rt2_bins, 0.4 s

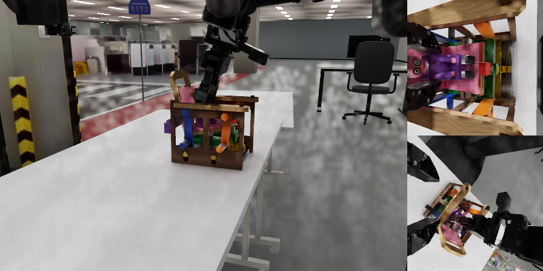R 411 -241 313, -24 65 -72, 81 54 22, 63. L 437 -49 141, 29 -1 -96, 3 100 0, 46. Camera 174 842 318, 27 -92 -27, -96 -28 0

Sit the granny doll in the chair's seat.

0 128 128 128 128 128 128 87 128 128 128 128 128 128 101
